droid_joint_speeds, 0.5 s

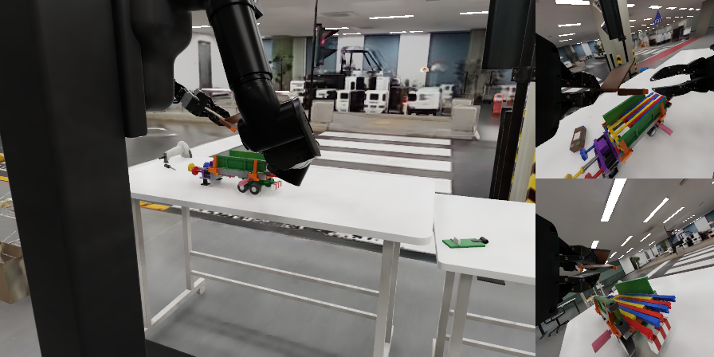R joints 11 -24 7 -94 -134 40 -5, 429 -91 201, 69 72 -3, -34 29 -90, 19. L joints -41 54 -66 -117 -45 13 -29, 510 49 237, 64 -55 -54, -27 49 -83, 5. Camera -728 -628 412, 89 37 -27, 39 -92 0

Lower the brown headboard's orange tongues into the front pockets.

[0.00, 0.00, 0.00, 0.00, 0.00, 0.00, 0.00, 0.80, -0.49, -0.12, -0.28, -0.10, -0.66, -0.35, -0.93, 1.00]
